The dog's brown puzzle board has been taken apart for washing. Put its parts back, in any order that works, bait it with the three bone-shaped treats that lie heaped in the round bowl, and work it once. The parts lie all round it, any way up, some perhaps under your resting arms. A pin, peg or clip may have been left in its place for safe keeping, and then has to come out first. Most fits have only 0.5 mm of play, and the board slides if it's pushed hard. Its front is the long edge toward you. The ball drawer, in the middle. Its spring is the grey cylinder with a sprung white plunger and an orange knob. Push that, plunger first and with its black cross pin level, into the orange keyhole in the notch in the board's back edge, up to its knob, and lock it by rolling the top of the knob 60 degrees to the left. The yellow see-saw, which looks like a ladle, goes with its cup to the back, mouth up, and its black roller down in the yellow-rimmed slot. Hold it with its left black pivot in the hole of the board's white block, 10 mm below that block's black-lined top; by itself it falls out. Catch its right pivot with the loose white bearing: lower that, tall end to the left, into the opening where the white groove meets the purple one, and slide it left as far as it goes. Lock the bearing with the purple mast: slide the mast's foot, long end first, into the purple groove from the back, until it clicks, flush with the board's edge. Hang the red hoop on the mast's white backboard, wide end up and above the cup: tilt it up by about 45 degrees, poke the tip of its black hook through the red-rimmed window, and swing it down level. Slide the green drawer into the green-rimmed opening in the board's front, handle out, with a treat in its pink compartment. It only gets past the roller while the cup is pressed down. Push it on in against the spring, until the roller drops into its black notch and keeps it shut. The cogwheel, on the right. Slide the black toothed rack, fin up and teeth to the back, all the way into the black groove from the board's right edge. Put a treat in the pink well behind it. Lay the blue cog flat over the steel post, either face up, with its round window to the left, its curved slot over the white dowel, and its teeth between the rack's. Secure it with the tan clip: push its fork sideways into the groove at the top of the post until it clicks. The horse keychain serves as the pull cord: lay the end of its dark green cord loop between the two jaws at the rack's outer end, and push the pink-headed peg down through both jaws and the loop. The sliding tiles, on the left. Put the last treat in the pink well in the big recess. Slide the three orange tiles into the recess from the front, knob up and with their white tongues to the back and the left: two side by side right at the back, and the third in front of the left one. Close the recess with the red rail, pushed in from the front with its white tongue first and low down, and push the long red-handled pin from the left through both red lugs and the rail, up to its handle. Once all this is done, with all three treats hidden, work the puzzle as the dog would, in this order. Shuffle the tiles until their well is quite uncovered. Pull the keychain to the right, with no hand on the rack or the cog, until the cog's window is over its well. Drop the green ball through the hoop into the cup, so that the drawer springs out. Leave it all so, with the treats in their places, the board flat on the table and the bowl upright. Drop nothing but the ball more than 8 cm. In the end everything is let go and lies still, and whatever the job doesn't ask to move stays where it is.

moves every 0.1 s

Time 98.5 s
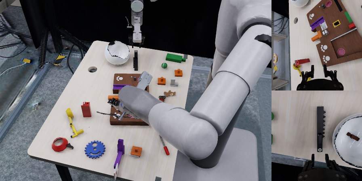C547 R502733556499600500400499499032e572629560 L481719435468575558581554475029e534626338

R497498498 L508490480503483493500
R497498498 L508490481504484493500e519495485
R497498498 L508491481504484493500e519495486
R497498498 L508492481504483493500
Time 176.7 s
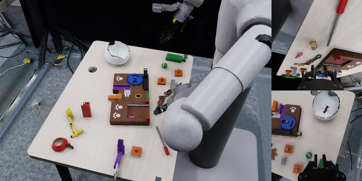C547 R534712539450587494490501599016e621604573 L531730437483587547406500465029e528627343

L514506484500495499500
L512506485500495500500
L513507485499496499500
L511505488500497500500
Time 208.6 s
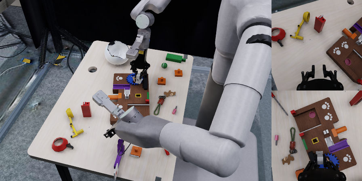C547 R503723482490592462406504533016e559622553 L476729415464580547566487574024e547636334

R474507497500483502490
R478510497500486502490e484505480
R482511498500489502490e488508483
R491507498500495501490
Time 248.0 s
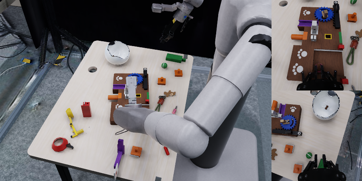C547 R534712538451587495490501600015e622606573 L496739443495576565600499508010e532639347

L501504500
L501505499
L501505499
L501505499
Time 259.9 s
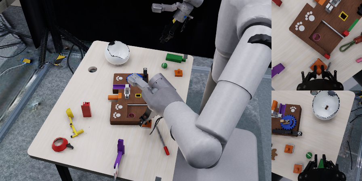C547 R534712538451587495490501600015e622606573 L513730427484597519577501563013e539640341

L511494526
L511497526502498500490
L512500529501496501490
L516501534501497500490
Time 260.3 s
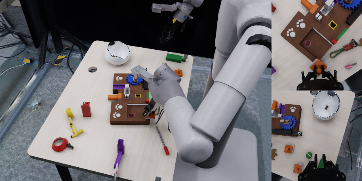C547 R534712538451587495490501600015e622606573 L517729437482596519574501567013e537647348

L512501525501498499490
L509507517
L506512512500498500490
L505513510
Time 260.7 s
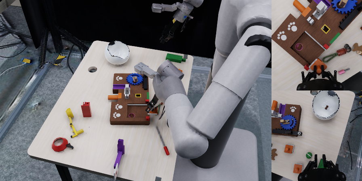C547 R534712538451587495490501600015e622606573 L520732444482596519573500569013e537653354

L505510508
L503508506
L503507505
L503506505500499500490
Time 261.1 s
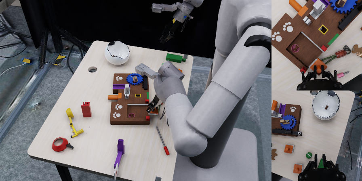C547 R534712538451587495490501600015e622606573 L521735446481596519572500569014e537655357

L503506505
L503505504
L502505504
L502504503
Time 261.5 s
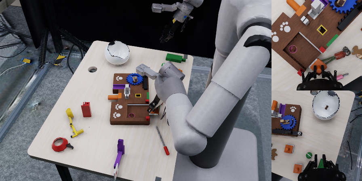C547 R534712538451587495490501600015e622606573 L521737447481596519572501570014e537656359

L502502502
hold
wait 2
L486502501500499499508
L472503500
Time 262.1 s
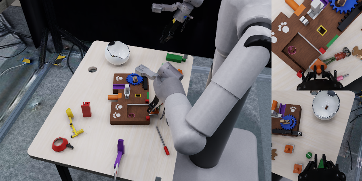C547 R534712538451587495490501600015e622606573 L519738448483597519572499570014e537656359

L468502498
L475501496
L484501494
L486501491
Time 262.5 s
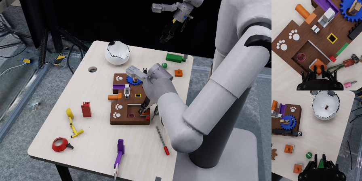C547 R534712538451587495490501600015e622606573 L511738447482596519571499570014e534654359

L491501490
L493501487
L493501489
L493501492
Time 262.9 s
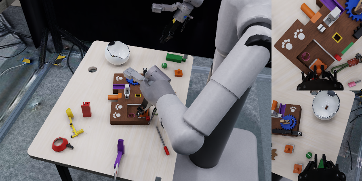C547 R534712538451587495490501600015e622606573 L509738444482596520571499570014e534652357

L487501495
L481501496
L478501496
L481501498
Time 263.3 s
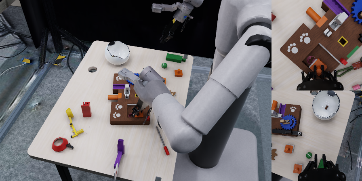C547 R534712538451587495490501600015e622606573 L503738443482597519571499570014e533651358

L484501498
L488500498
L490500498
L491500499
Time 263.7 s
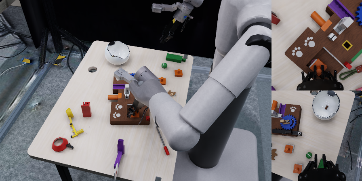C547 R534712538451587495490501600015e622606573 L499738443482597519571499570014e531651359

L491500499
L492500499
L492500499
L492500499e493494503
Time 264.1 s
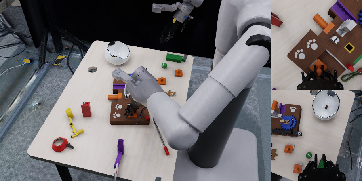C547 R534712538451587495490501600015e622606573 L496738443482597519571499570014e530650360

L495500499e493494502
L497500498
L499500498
hold
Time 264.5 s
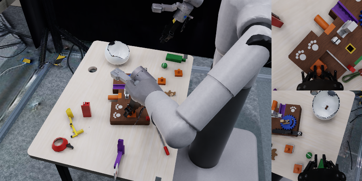C547 R534712538451587495490501600015e622606573 L496738443482597519571500570014e529649360

hold
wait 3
L499500499499500500514
L499500500499500500514
L500500501500500500511
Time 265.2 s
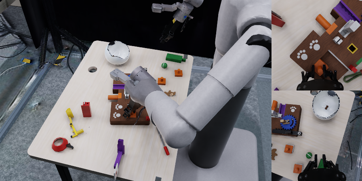C547 R534712538451587495490501600015e622606573 L495738443482597518571501570026e529649360

L501500502
hold
hold
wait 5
R502503485500502500506 L502491499
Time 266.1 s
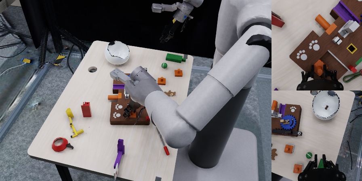C547 R534712539450587496491500600016e621607573 L496738443482597518571500570028e529648360

R503506471500504500506 L503482498
R505509456498503499505 L503477497
R503506470 L500485498
R503509471498502500507 L500484491501500501500
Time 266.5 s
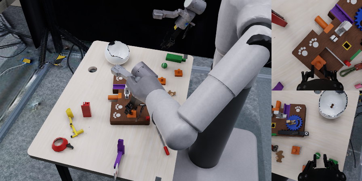C547 R535714528451587497495500600021e619614573 L497732442482597518571500570028e529647357

R504513470500504500507 L501479482501498502500
R506516458499503499505 L500474477502497503500
R503509471 L500484486
R502511472498502500500 L500487482502498502500
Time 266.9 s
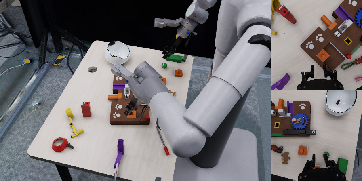C547 R536719518451587502501498600027e615626570 L497724435478595520569500572028e532641348

R502516472499504500500 L501485475503497503500e512479474
R505522462498503499500 L500482467502497504500
R503514474e499528486 L500488479501498502500
R503515475499502499500e501528484 L500490480501498503500
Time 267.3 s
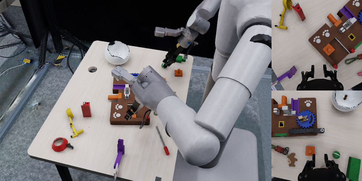C547 R537725508451587504505498600027e613638564 L497719425474594523567501575028e537633339

R503520474500504499500 L501488474503497503500
R505524465498503499500 L501486465503496504500
R504515476 L500491477501497503500
R503506489 L502494477501497502500
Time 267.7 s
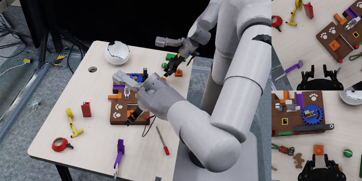C547 R538731499452588504508499600027e612647558 L497715416469592525563501577028e544625331

L501493472503497503500
L500493464502496504500
L502496476501497502500
L503498481501498501500
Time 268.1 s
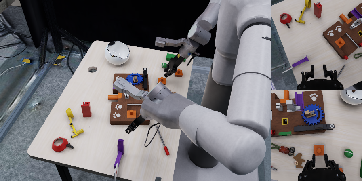C547 R538731499452588504508499600027e612648558 L497712406464589526560501580028e551616326

L501498483501498502500
L501500481501498502500
Re504503497 L502500486
Re504503497 L502500487500498500500
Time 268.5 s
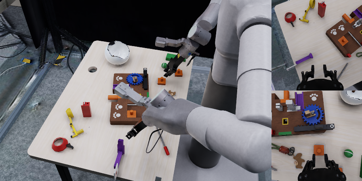C547 R538731499452587505508499600027e613648558 L497712400461588528559500581028e555611323

L500499490
L501500492501499501500
L501500494
L502500493
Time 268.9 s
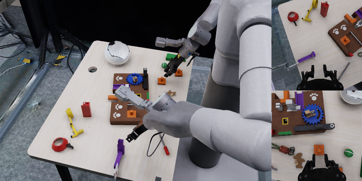C547 R538731499452588504508499600027e613648557 L497711397460587528558500582028e557608323

L500499494500499501500
L500500494
L502500495
L501500497
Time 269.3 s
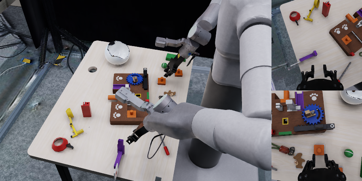C547 R538731499452588504508499600027e613648557 L497711395459587528557501582028e558607322

hold
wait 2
R496508501
R493515501
R492516501
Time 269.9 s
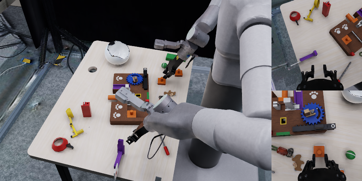C547 R537735499452588504508499600027e612649556 L497711395459587528557501582028e558607322

R493512500500501501500
R496506500
R497505500
R497506500
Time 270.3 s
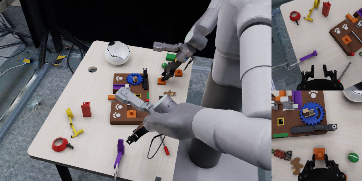C547 R535738499452587505509500600027e612651555 L497711395459587528557501582028e558607322

R497506500
R497505500
R497505500
R497503500
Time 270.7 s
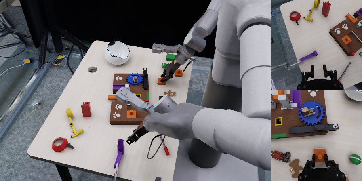C547 R535741499452587505509500600027e611652554 L497711395459587528557501582028e558607322

R497502500
R497503500
R497503500
R498501500500500500473
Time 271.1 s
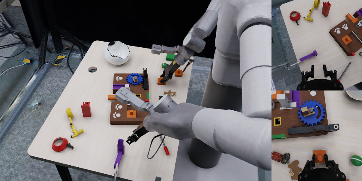C547 R534742499452587505509500600022e611653554 L497711395459587528557501582028e558607322

R499500500500500500473
R499500500500500500484
R499500500500500500488
R499500500500500500488
R500500500500500500488
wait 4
R500488498500499500490
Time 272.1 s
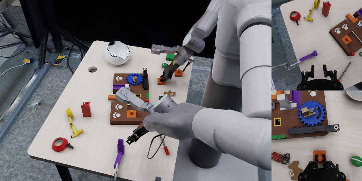C547 R534741499452588505508500600013e610652554 L497711395459587528557501582028e558607322

R499475497500497500490
R495476489500490501490
R492484484500484501490
R493491480500481501490
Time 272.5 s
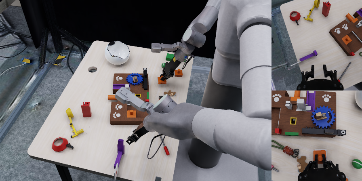C547 R533735494452588497495500600013e609650556 L497711395459587528557501582028e558607322

R492492482500481501490
R493493481501481501490
R492492481501481501490e489499501
R492493479500481501490e488500500
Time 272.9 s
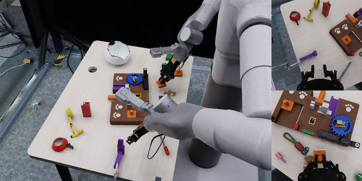C547 R531732484455588483464500593013e603649557 L497711395459587528557501582028e558607322

R491494479500482501490
R491495480500481501490
R491495479500481501490
R490495481501482501490
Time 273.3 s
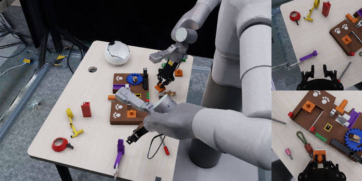C547 R529731476462588471441501580013e596648557 L497711395459587528557501582028e558607322

R491495480500481501490
R490494479500481502490
R490494481500481502490
R490493479500481501490
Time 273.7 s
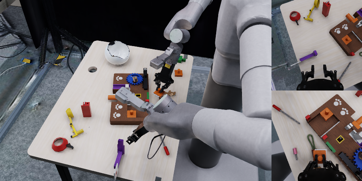C547 R528730467471587460421502561013e586646556 L497711395459587528557501582028e558607322

R489494480501481501490e473496492
R489496479501481502490e473496490
R491499478500482501490
R491501478500481501490
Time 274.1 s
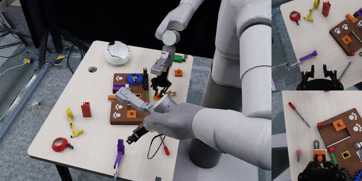C547 R526729458483587454407502538013e575644552 L497711395459587528557501582028e558607322

R490502479500481502490
R490503479500481502490
R492503481500483501490
R492501487500489501490
